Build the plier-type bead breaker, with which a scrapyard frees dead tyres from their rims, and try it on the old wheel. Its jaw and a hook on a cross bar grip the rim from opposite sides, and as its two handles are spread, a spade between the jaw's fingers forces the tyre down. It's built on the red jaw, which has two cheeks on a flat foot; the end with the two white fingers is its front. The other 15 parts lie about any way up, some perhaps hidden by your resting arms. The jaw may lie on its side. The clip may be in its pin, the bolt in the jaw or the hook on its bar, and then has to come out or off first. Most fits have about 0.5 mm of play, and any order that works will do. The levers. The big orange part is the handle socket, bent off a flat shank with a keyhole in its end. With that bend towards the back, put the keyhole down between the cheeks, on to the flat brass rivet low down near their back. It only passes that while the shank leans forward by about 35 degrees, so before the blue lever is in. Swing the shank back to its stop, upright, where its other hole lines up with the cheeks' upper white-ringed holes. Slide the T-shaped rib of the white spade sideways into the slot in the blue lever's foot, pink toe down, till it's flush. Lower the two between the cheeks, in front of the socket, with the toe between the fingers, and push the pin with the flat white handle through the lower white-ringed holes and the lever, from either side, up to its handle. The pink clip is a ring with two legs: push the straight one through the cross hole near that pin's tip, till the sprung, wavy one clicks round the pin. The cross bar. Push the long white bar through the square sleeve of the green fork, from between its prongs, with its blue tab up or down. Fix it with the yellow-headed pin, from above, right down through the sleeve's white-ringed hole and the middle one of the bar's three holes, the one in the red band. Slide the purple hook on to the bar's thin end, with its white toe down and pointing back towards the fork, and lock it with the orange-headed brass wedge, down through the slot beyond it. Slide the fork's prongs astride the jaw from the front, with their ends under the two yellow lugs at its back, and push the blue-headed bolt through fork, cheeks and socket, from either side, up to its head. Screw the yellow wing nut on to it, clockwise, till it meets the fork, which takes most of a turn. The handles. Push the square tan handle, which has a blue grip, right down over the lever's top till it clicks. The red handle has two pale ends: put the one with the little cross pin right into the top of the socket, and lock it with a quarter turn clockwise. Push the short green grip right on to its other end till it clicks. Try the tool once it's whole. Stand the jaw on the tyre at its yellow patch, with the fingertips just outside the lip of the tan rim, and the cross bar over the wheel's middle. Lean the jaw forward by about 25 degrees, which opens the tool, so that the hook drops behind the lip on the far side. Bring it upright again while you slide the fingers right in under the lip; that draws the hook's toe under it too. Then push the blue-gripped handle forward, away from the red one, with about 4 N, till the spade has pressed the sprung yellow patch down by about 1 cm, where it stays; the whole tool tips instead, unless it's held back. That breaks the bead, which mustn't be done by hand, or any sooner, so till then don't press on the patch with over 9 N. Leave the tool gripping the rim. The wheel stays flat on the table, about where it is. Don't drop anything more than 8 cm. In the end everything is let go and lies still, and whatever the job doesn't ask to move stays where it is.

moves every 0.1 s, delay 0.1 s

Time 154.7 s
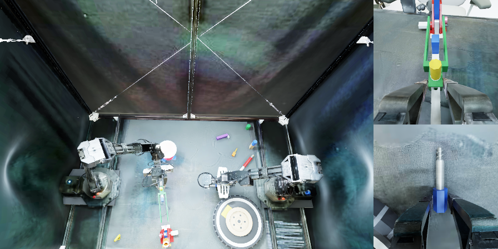C563 R548806309487599501504500600020 L473793305513557419599501516019

R462464455500495504490 L502505485
R458459450500494504490 L501501495
R457458446500494504490 L501501498
R457458445500495504490 L501500498
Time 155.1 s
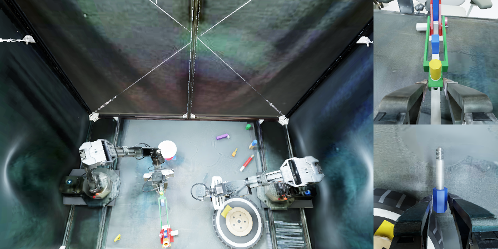C563 R537796294484599500499500600020 L473794303512557419599501515019

R456456444500495505490 L501500498
R457456444499495505490
R457456444499495505490
R457455444499495504490
